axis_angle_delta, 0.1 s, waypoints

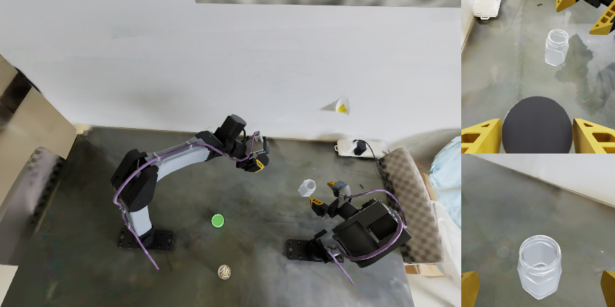R 198 -330 102, 72 60 -34, 64 -77 0, 87. L 280 -96 177, -1 -83 -56, -100 0 2, 48. Camera -112 -8 930, 48 3 -88, 7 -100 0

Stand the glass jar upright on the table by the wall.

right position: 1.6 1.4 -3.1; rotation: -0.92 0.32 0.22 0.3; gripper: 8.8
left position: 0.0 0.0 -0.2; rotation: -0.35 0.74 0.57 1.1; gripper: 3.7
